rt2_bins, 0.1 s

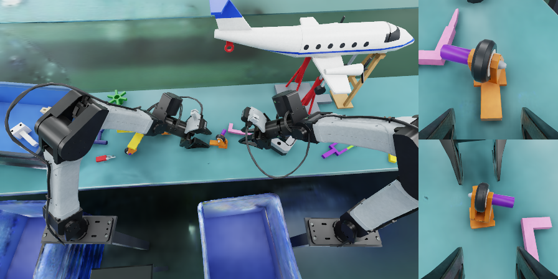R 293 -112 75, 17 75 -64, 97 -23 0, 43. L 309 14 24, -10 -87 -49, -99 12 -1, 53. Camera -85 -3 714, 49 1 -87, 1 -100 -1

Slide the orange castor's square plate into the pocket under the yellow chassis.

0 128 128 128 128 128 128 142 128 126 127 128 128 128 120
